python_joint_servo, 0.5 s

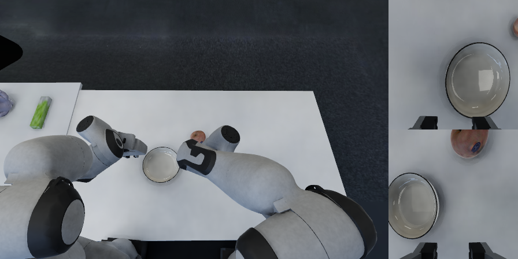R joints 21 1 6 -151 43 155 33, 385 -40 170, 0 33 -94, 1 -94 -33, 28. L joints -11 -2 15 -155 -36 147 80, 389 251 158, 0 -33 -94, 0 -94 33, 30. Camera 55 -31 1070, 47 2 -88, 8 -100 2
right.servo_j([0.371, 0.017, 0.108, -2.642, 0.757, 2.704, 0.578])
right.gripper.move(0.028)
left.servo_j([-0.195, -0.033, 0.263, -2.710, -0.625, 2.562, 1.401])
left.gripper.move(0.030)

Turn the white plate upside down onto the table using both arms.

right.servo_j([0.382, 0.277, 0.195, -2.484, 1.104, 2.802, 0.301])
right.gripper.move(0.030)
left.servo_j([-0.184, 0.202, 0.236, -2.604, -0.958, 2.561, 1.710])
